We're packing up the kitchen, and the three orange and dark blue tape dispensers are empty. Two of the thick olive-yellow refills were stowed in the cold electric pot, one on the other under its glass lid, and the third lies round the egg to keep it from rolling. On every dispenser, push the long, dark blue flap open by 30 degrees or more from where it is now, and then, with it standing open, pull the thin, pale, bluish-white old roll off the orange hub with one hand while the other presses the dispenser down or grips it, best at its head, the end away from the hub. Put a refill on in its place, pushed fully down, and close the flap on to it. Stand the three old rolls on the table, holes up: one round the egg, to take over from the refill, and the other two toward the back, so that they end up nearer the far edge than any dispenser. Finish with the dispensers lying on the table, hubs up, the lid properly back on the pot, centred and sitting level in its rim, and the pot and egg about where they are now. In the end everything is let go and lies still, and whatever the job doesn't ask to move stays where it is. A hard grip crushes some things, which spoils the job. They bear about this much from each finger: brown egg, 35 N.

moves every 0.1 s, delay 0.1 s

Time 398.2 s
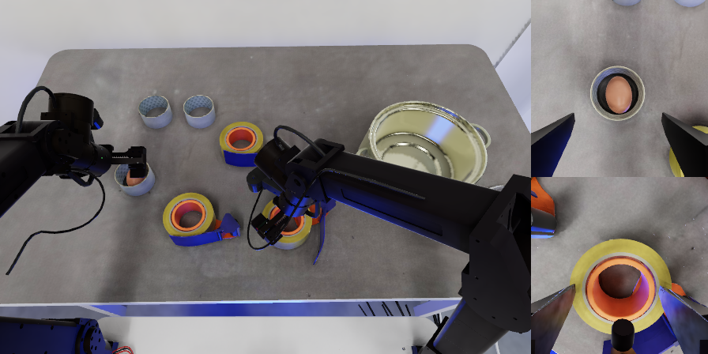C559 R511659319488599511572501569089 L423646341500591541600500501089

R515487491501500499460
R524495485500500499460
R529499482500500498460
R530499482500500499460
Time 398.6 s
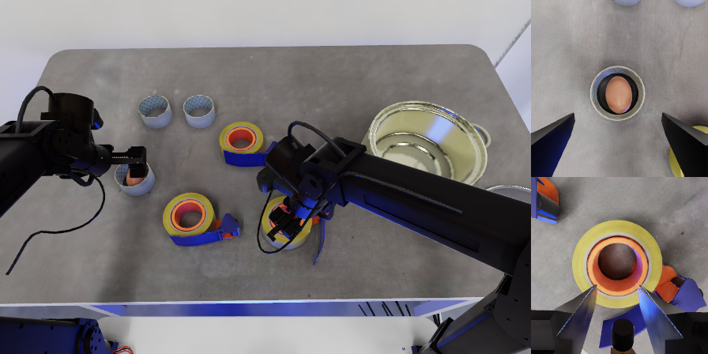C559 R517654315487598512573501569037 L423646341500591541600500501089

R529499482501499499471
R530500482501499499489
R530499482
R526502484
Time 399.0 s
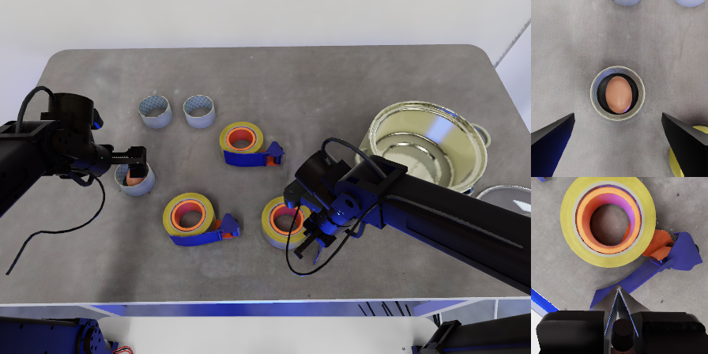C559 R528654307488598513573500569000 L423646341500591541600500501089

R523504485
R513513491
R504521496
R488517501
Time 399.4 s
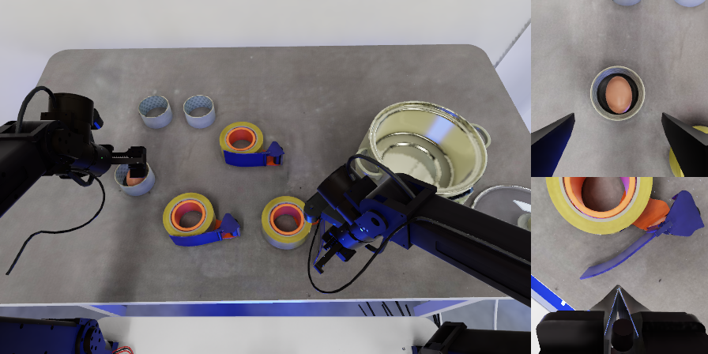C559 R535657302488599512573500569000 L423646341500591541600500501089

R475508503
R472501506
R474499508
R479499509
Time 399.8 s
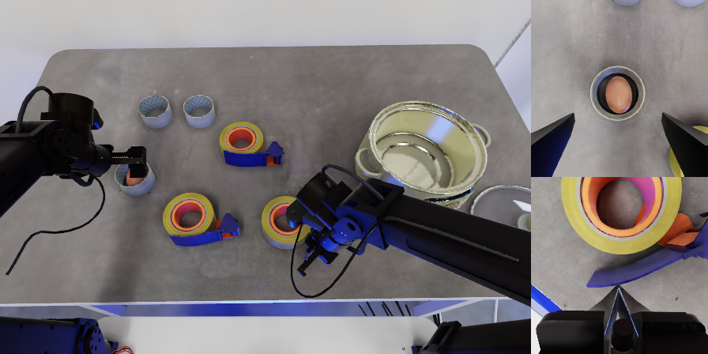C559 R527660303488599511571501570000 L423646341500591541600500501089

R481500508
R489499506
R496499503
R502490501
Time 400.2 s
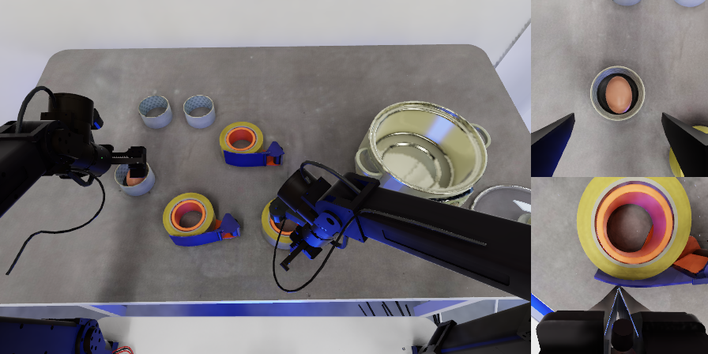C559 R521661305488599512572501570000 L423646341500591541600500501089

R503481500
R508475497501501500540
R513474494500501499540
R513474494500501499540
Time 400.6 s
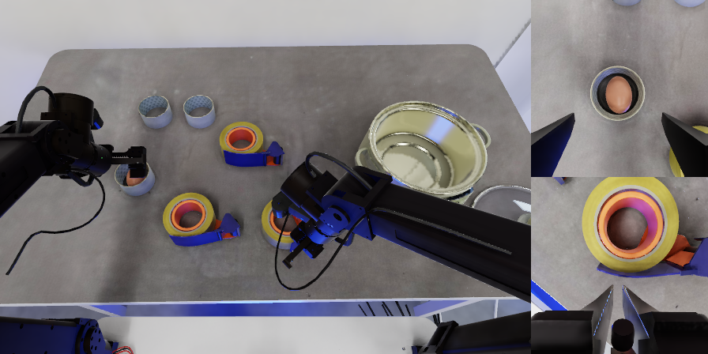C559 R522654304487598513572501570020 L423646341500591541600500501089

R511473495500500499540
R507483497500500499526
R505494498500500499511
R503500499
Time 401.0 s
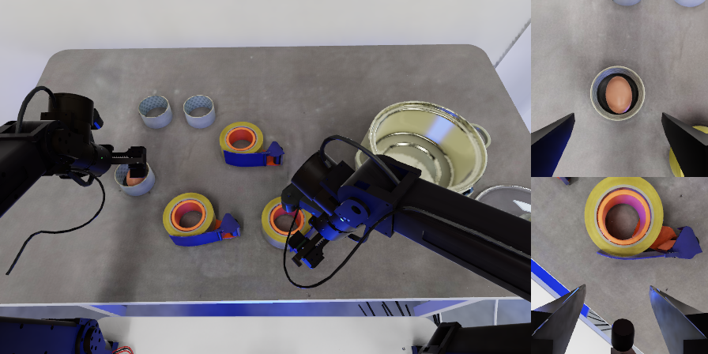C559 R525646303487598513572501569068 L423646341500591541600500501089

R502500500
R502500500
R502500500
hold
R513501501500504499500
R525501503501508499500
R533500504502511499500
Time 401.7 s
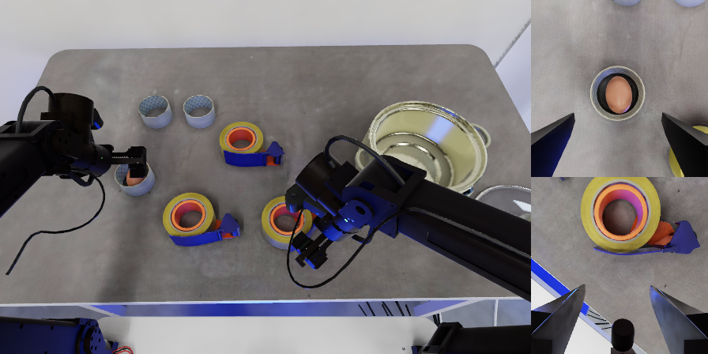C559 R528646303488598513574500567069 L423646341500591541600500501089

R535501504502513500500
R536501503501514500500
R535501504501514500500
R535501504502514500500
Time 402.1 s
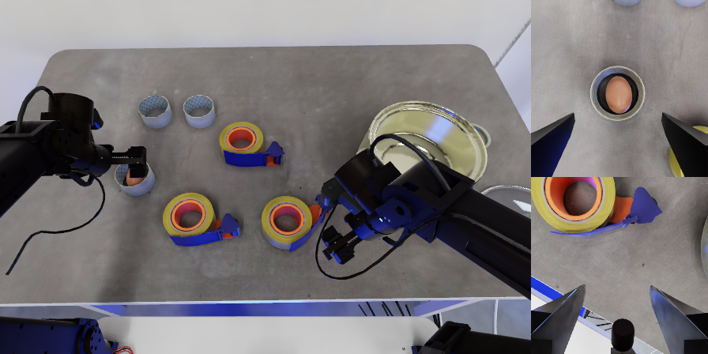C559 R542646304490598517585499553069 L423646341500591541600500501089

R536501503502514500500
R536500504502514500500
R536501504502514499500
R535501503502513499500
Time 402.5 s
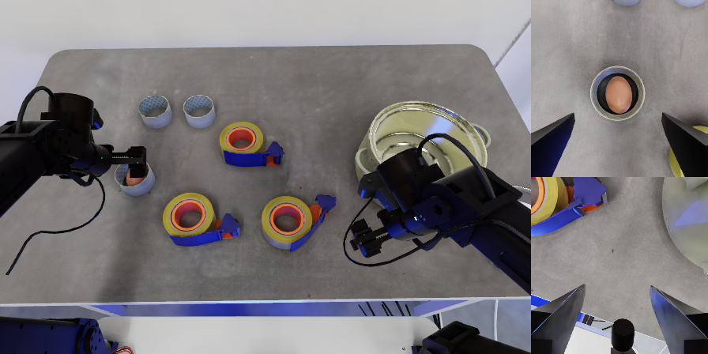C559 R556646305494598521594498535069 L423646341500591541600500501089

R535501503502513499500
R535501503502514500500
R535500504502514500500
R535500505502514500500
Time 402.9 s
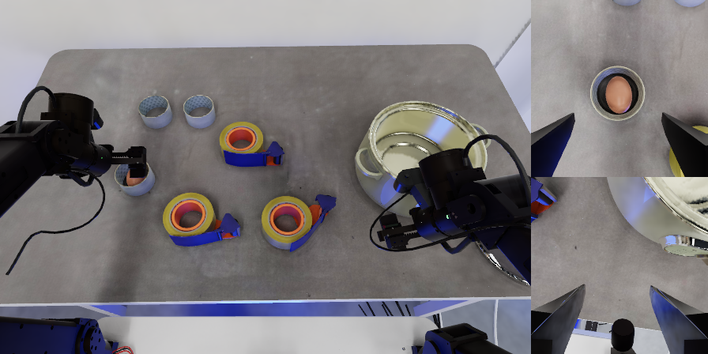C559 R570646305500597524599496516069 L423646341500591541600500501089

R534500505503513500500
R534500505503513501500
R534500505503513501500
R534500505503513501500
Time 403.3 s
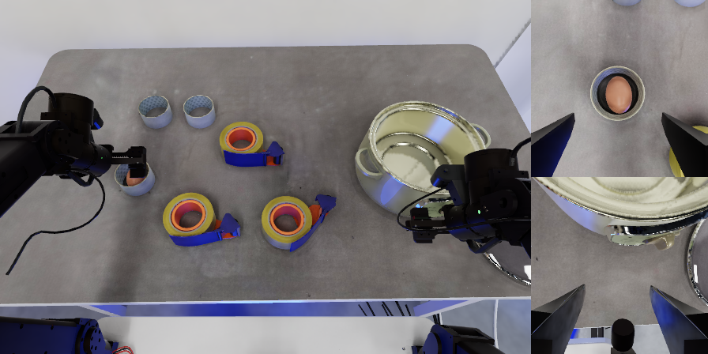C559 R587647306506596526600496493069 L423646341500591541600500501089

R533500506503513500500
R534499507503513500500
R535498508503514500500
R535497508504514500500
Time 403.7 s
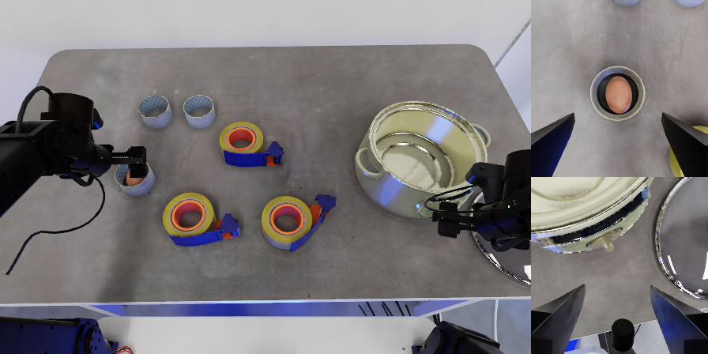C559 R600648307511596525596496474069 L423646341500591541600500501089

R535497508504513500500
R535497508504513500500
R536497508504513500500
R536497508504514500500
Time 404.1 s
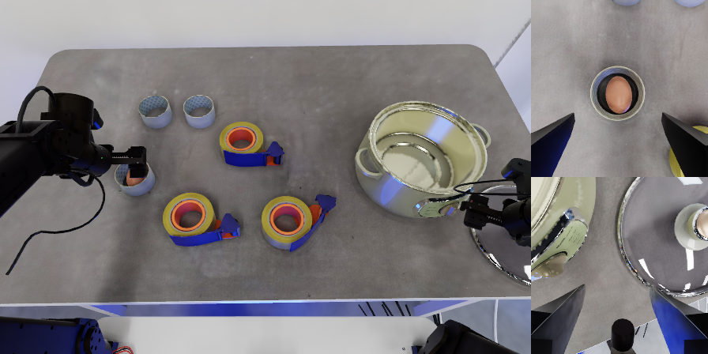C559 R612648308515596524591496459069 L423646341500591541600500501089

R536497508504514500500
R536497508505514500500
R537497508504514500500
R534497508504513500500
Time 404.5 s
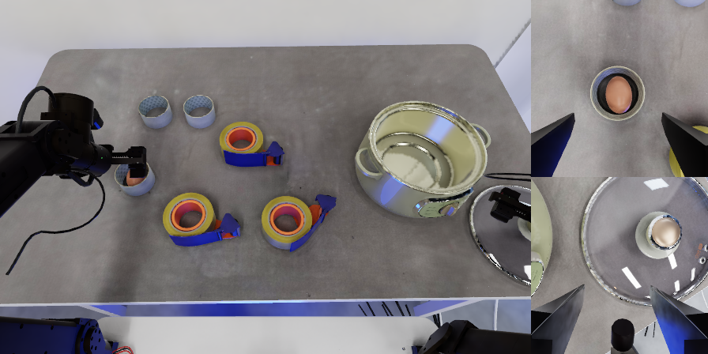C559 R626648309519595523582497443069 L423646341500591541600500501089

R529497507504511499500
R523498505503509499500
R515498505502505499500
R513498504502504500500
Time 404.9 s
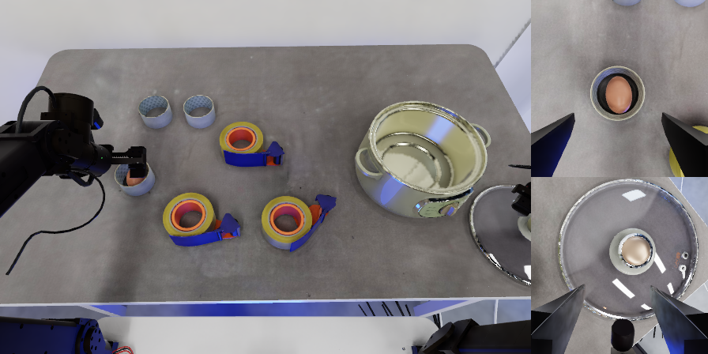C559 R635648310523595523574499433069 L423646341500591541600500501089

R513497504502505500500
R513498504502505499500
R511498504502504499500
R511498504502504499500
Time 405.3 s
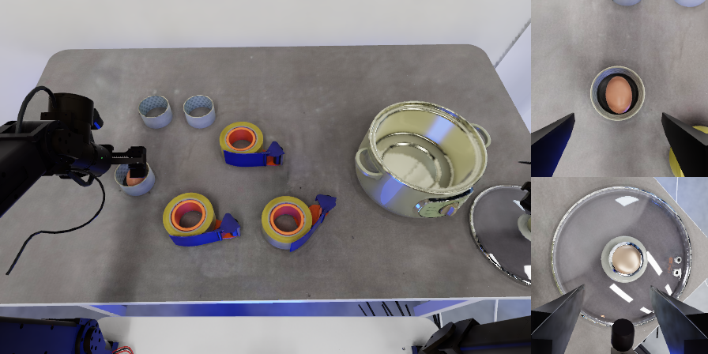C559 R639648310524595523571499429069 L423646341500591541600500501089

R510498504502504499500
R510498504501503500500
R510498503501503500500
R506498502
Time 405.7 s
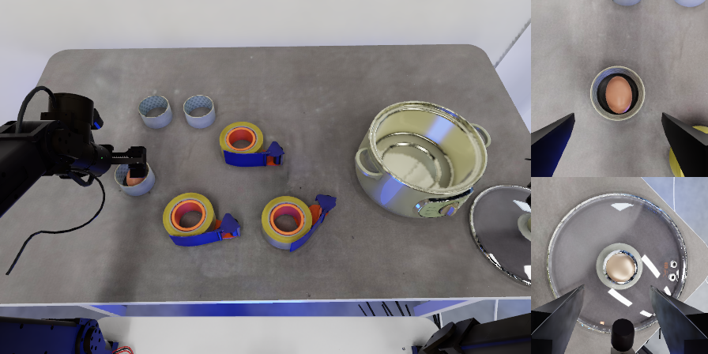C559 R643648311524594523568500427069 L423646341500591541600500501089

R503498502
R502498502
R502499502
R501499502
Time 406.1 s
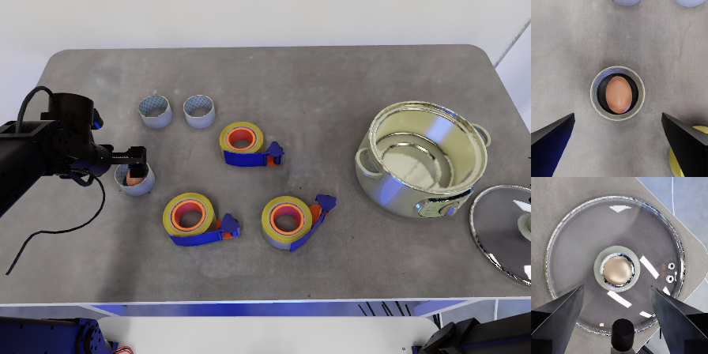C559 R643648311525594522567500426069 L423646341500591541600500501089

R501499502
R501499501
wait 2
R506507505
R510516509
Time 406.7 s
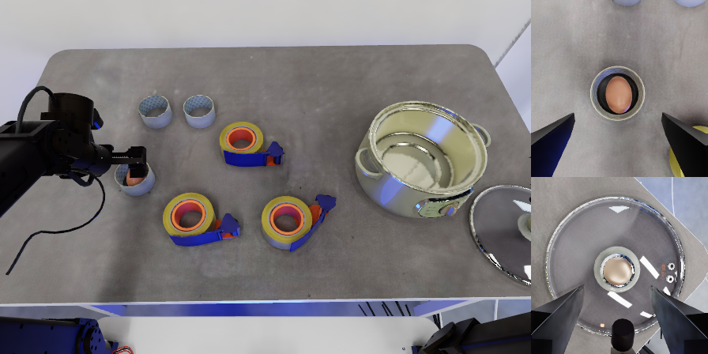C559 R644648311525594523567500426069 L423646341500591541600500501089

R510523509
R508524508
R504523504
R501521502
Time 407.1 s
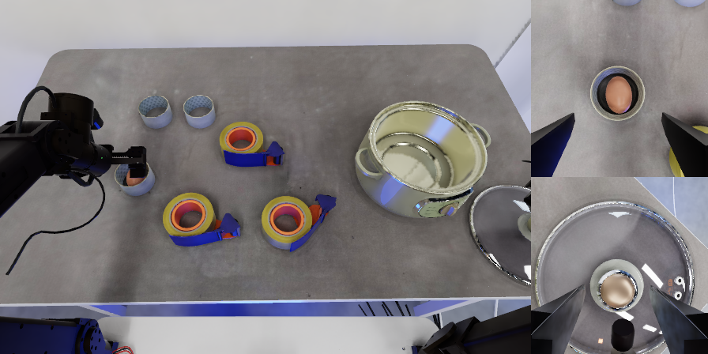C559 R647656314525594523567500426069 L423646341500591541600500501089

R499513500500500499460
R499506500500500499460
R499502499500500500460
R499501499500500500460
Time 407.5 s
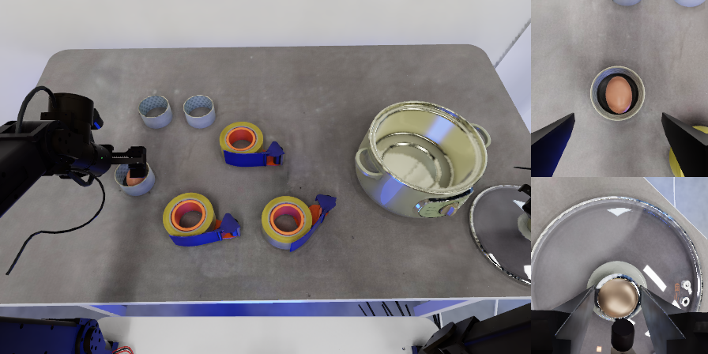C559 R648660315526594523567500425046 L423646341500591541600500501089

R499501500500500500460
R499501499500500500460
R499491499
R499481499
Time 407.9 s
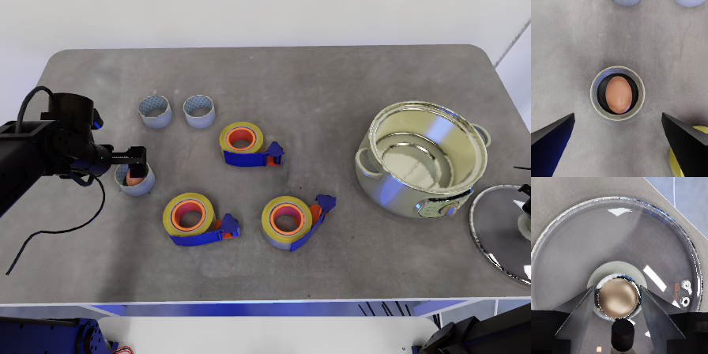C559 R648660314526594523567500425047 L423646341500591541600500501089

R499470499
R503461503
R505458504503500497490
R504459503502500498490
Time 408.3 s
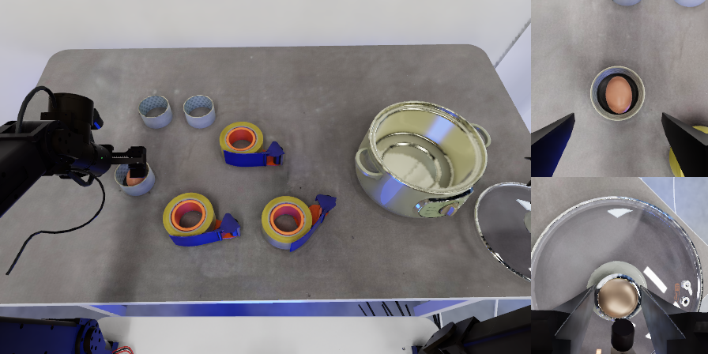C559 R646651313524595521567500425047 L423646341500591541600500501089

R502473502
R502485502
R502492502
R503492503502500498490
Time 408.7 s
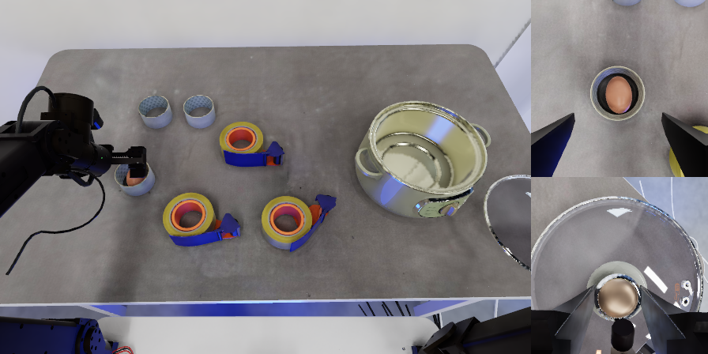C559 R646645313523595520566500425047 L423646341500591541600500501089

R504492504503500497490
R504492504503500497490
R504494503
R502497502
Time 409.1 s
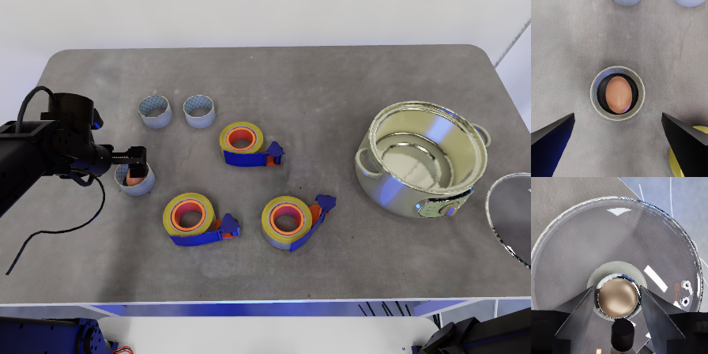C559 R647643314525594522566500425047 L423646341500591541600500501089

hold
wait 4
R500488500500497500490
R499476500500494500490
R498466500499491500490
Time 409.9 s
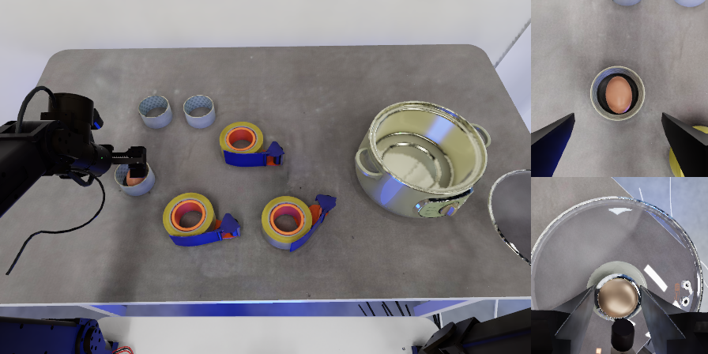C559 R648640315525594524567500426047 L423646341500591541600500501089

R495465499498490501490
R487468501498488502490
R482473504498487502490
R473481510498487502490
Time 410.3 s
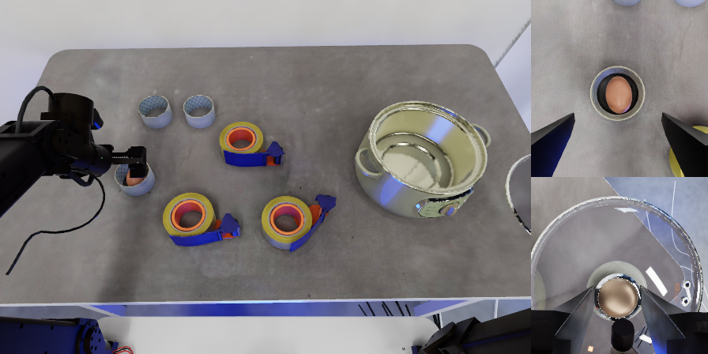C559 R646625316524593527576499434047 L423646341500591541600500501089

R469486515498487502490
R465493518498488502490
R466498518499489502490
R466501517499490501490
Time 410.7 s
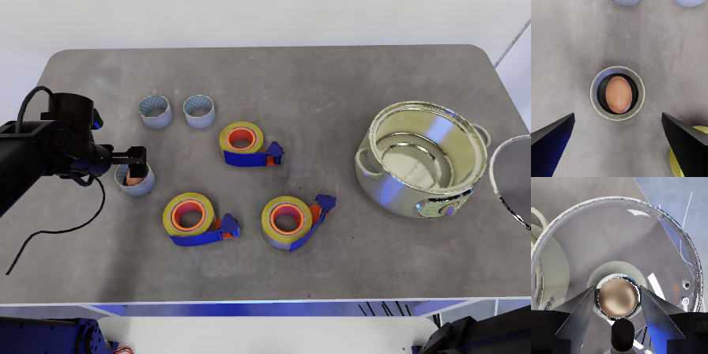C559 R635620323519594530585500448047 L423646341500591541600500501089

R467502517499492501490
R467503517499492501490
R468505517498492501490
R468504517498492501490
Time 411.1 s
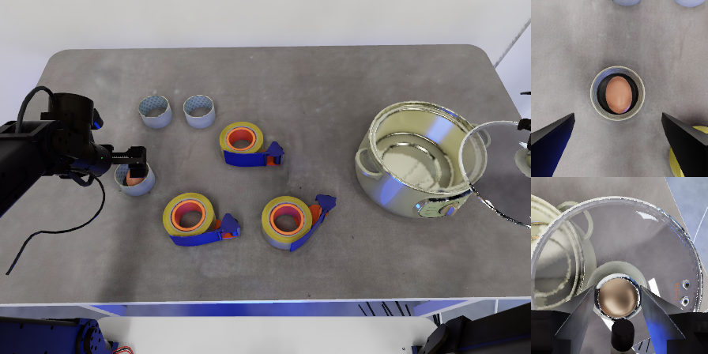C559 R623619331514593532591500459047 L423646341500591541600500501089

R468504517498492500490
R469503518499493500490
R469502518499493500490
R470502519499492500490
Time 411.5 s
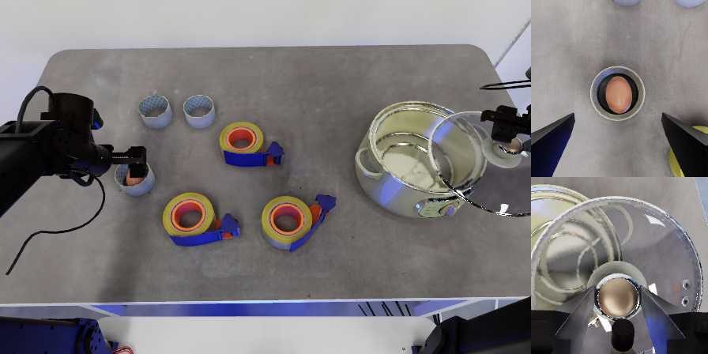C559 R610619338510594533595500470047 L423646341500591541600500501089

R470502519499492500490
R469503518498492500490
R469503518498492500490
R471504516498493499490
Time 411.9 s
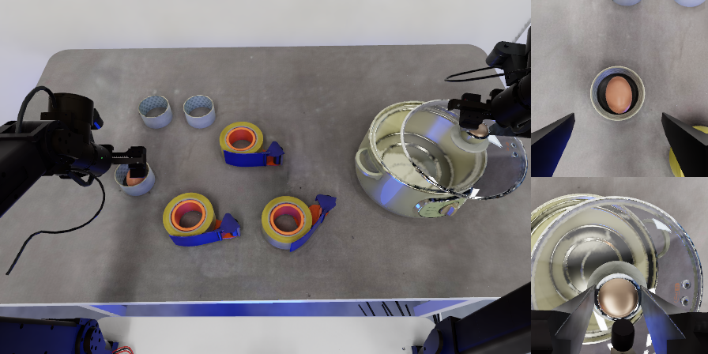C559 R598619347506594535598501481047 L423646341500591541600500501089

R476504513499494499490
R483504510499496499490
R490508507499498499490
R494512505499499499490
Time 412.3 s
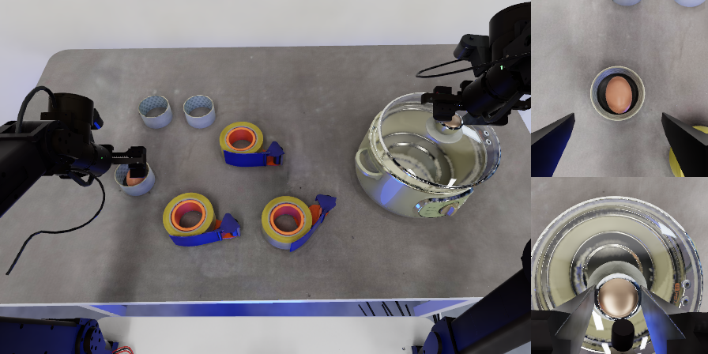C559 R588620352503594535599501490047 L423646341500591541600500501089

R496514504498499499490
R498511502
R500511500
R501511499
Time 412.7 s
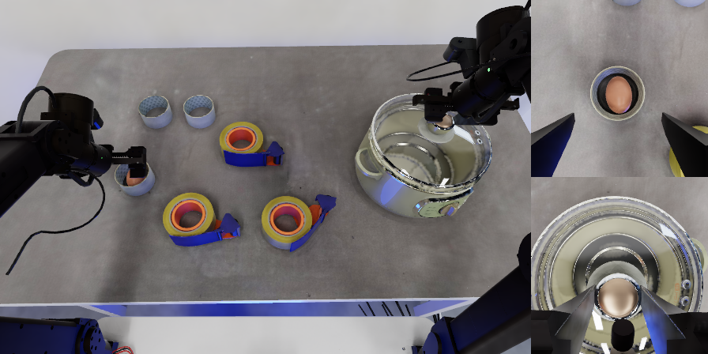C559 R587623354503594535600501491047 L423646341500591541600500501089

R501512499
R501511499
R501510499
R501508499
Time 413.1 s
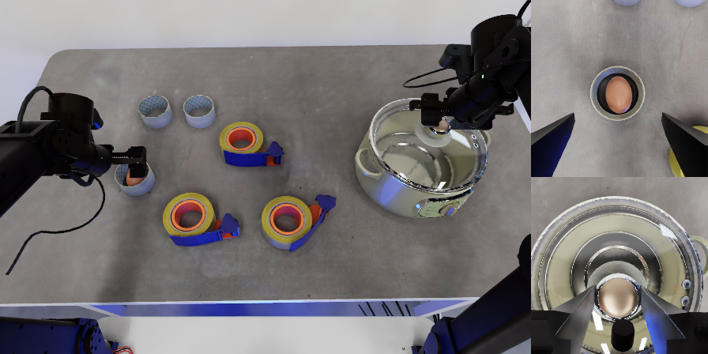C559 R587626354503594534600501491047 L423646341500591541600500501089

R501505499
R501505499
R501505499
R501505499
R501505499
R501505499
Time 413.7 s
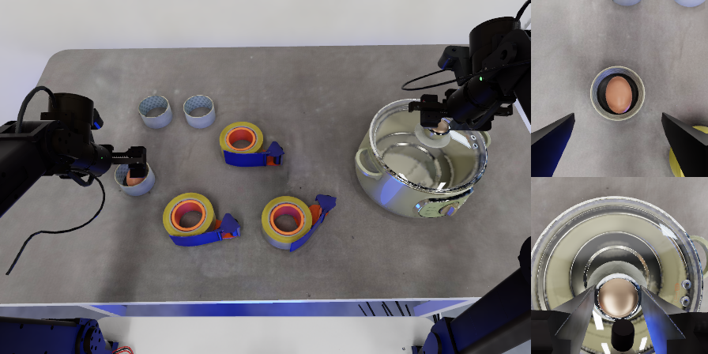C559 R587627354503594534600500491047 L423646341500591541600500501089

R501504499
R501504499
R501503499
R501503499
R500503499
R500503499
R501503499
R500502499499500500524
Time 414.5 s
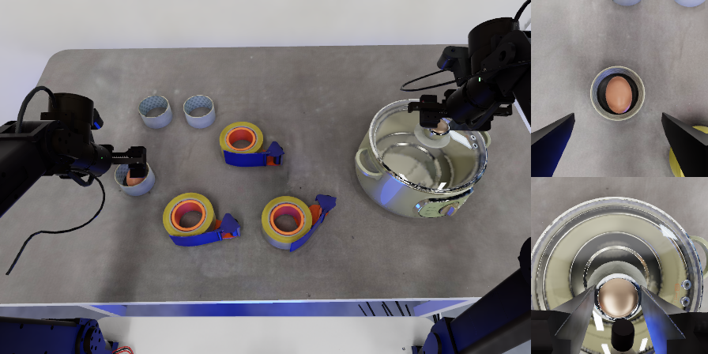C559 R587627354504594535600500491047 L423646341500591541600500501089

R500502499499500500524
R500502499499500500520
R498499498
R498488497
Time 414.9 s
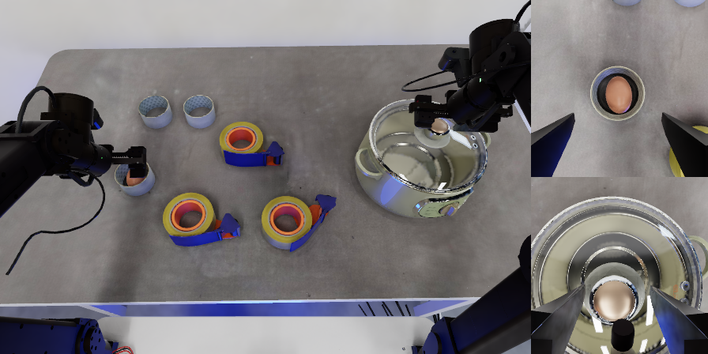C559 R588628354504594534599500490069 L423646341500591541600500501089

R498478497
R498471494
R498471488
R498475479499500500520
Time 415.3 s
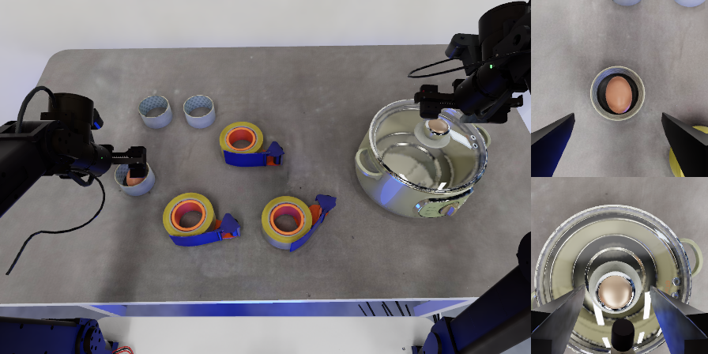C559 R587619353504594535600500490069 L423646341500591541600500501089

R498478473499500500520
R498486481500500500511
R499495492
R499501498
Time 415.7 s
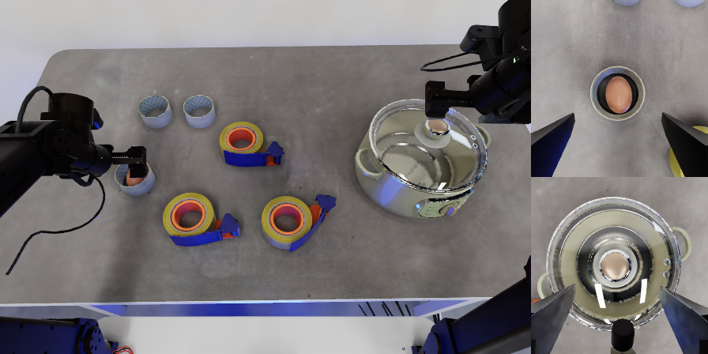C559 R586612346504594535600500490089 L423646341500591541600500501089

hold
hold
hold
hold
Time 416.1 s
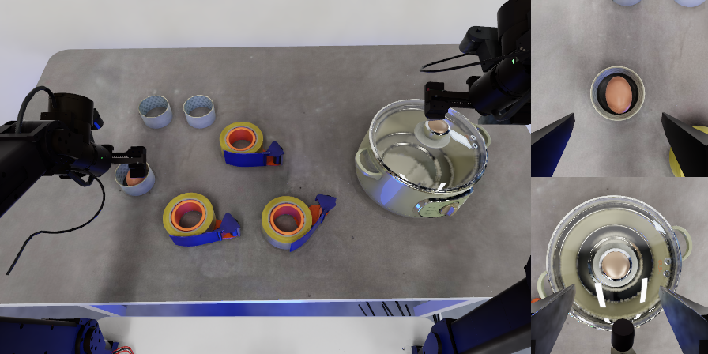C559 R586613346504594535600500490089 L423646341500591541600500501089

hold
hold
hold
hold
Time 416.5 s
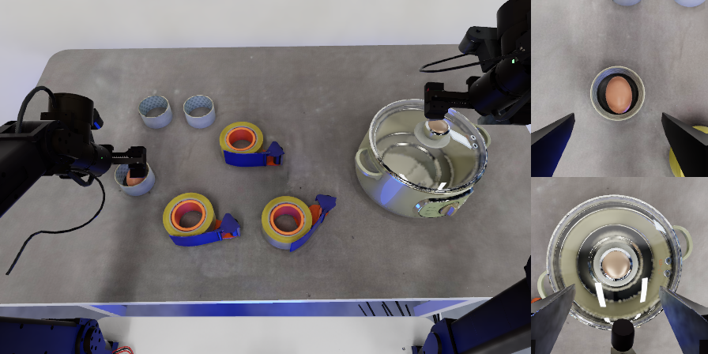C559 R586613346504594534600500490089 L423646341500591541600500501089

hold
hold
hold
hold
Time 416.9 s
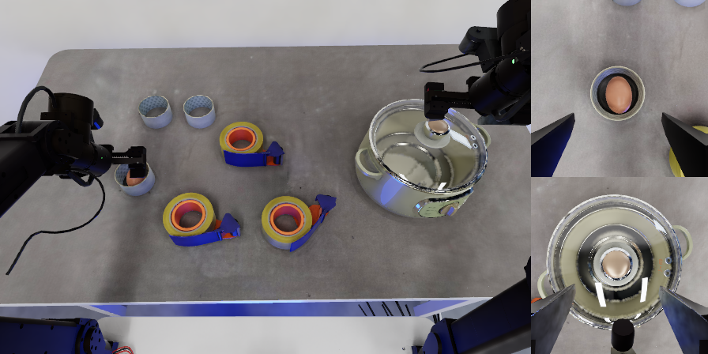C559 R586613346504594534600500490089 L423646341500591541600500501089

hold
hold
hold
hold
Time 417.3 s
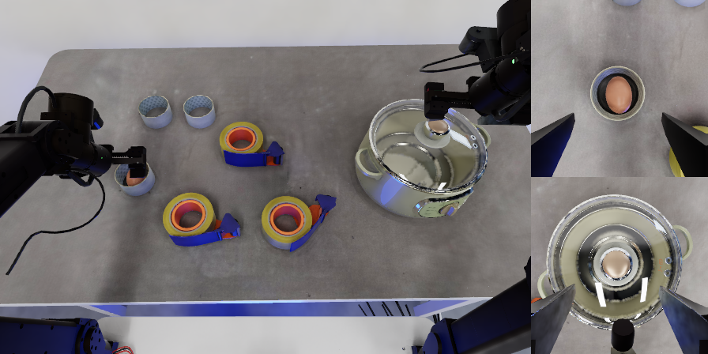C559 R586613346504594534600500490089 L423646341500591541600500501089

done
